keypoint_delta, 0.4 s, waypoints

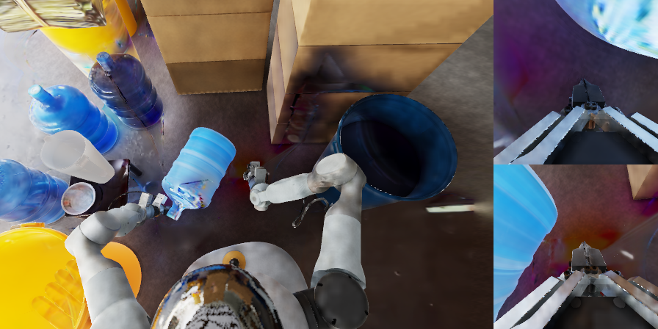R 37 1170 414, -16 73 67, 99 16 6, 0. L -373 1319 229, 35 90 25, 91 -26 -34, 0. Camera 1352, 2 94 34, 100 -2 0

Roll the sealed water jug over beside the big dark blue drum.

R491518523500499501500499501 L500500500500500500500500500
